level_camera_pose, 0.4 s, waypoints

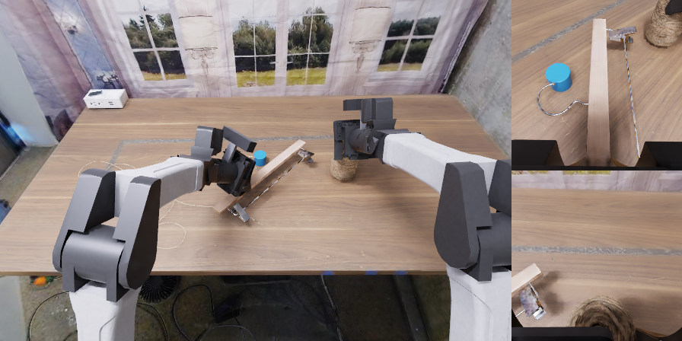R 249 560 589, -5 61 79, 100 0 7, 63. L -42 603 505, 56 64 53, 72 -5 -70, 23. Camera 647, -1 73 69, 100 2 0
R562640397495561579600500507063 L489651376556564553572495430023

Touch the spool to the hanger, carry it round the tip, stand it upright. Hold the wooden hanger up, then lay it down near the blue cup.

R564642398495561579600500506023 L488658378552565555575496434000
